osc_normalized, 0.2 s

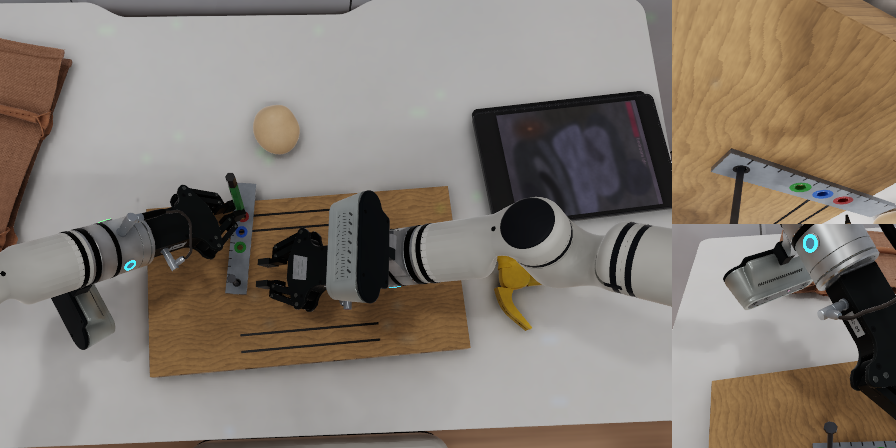R 297 57 87, 6 76 -65, 100 -8 0, 20. L 379 101 64, 40 -67 -63, 86 51 0, 9. Camera 150 13 853, 26 -4 -97, -3 -100 4

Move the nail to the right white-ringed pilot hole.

[0.009, -0.005, 0.001, -0.003, -0.002, 0.000, 0.35, 0.000, 0.000, 0.000, 0.000, 0.000, 0.000, 1.00]
